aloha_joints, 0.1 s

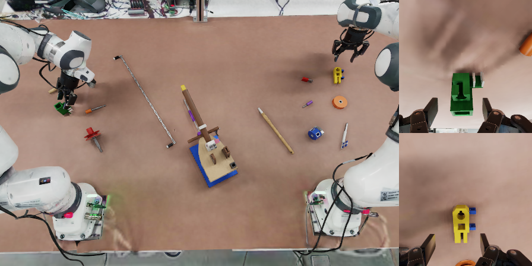R joints -3 39 -11 -88 -1 112 1, 620 -675 95, -28 -9 -96, -17 -98 14, 63. L joints 10 31 -10 -116 38 107 28, 435 661 52, -48 52 -70, -78 -62 8, 62. Camera -85 18 1042, 34 0 -94, -1 -100 -1
[0.173, 0.540, -0.175, -2.026, 0.666, 1.872, 0.482, 0.73, -0.044, 0.682, -0.185, -1.528, -0.017, 1.955, 0.012, 0.75]

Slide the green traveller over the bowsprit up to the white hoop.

[0.179, 0.530, -0.163, -2.071, 0.690, 1.920, 0.440, 0.73, -0.044, 0.682, -0.185, -1.528, -0.017, 1.955, 0.012, 0.75]
